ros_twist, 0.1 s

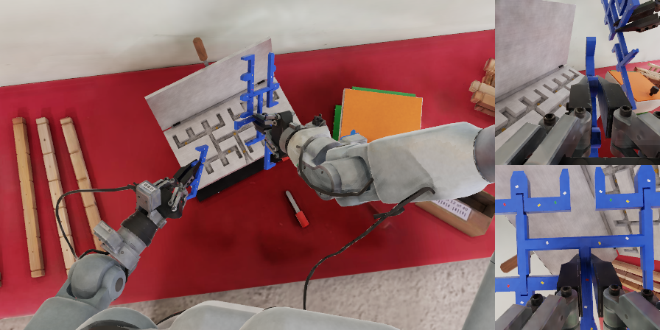R 444 106 318, 43 60 -67, -79 -12 -61, 10. L 336 210 289, 87 -47 -15, -40 -85 36, 8. Camera 122 68 1431, 20 3 -98, 16 -99 0

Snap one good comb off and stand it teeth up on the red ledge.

right_twist: {linear: {x: -0.002, y: 0.007, z: 0.006}, angular: {x: 0.66, y: 0.93, z: -1.01}}
right_gripper: {position: 0.000}
left_twist: {linear: {x: -0.014, y: 0.245, z: -0.166}, angular: {x: 0.69, y: 0.27, z: -0.65}}
left_gripper: {position: 0.000}
